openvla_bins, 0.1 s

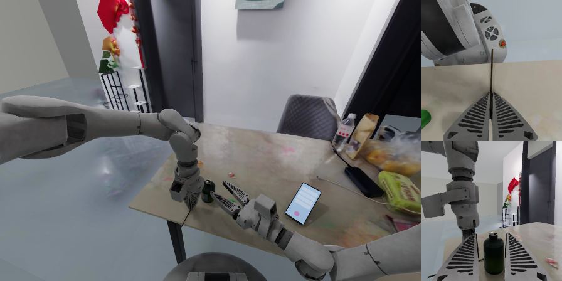R 34 185 643, -71 -40 58, 70 -37 61, 61. L -79 271 701, 0 83 56, -94 -20 29, 2. Base. Camera 629, 0 -83 -56

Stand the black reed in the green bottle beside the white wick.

128 128 128 128 128 128 133 129 127 127 128 129 128 1 128 128 128
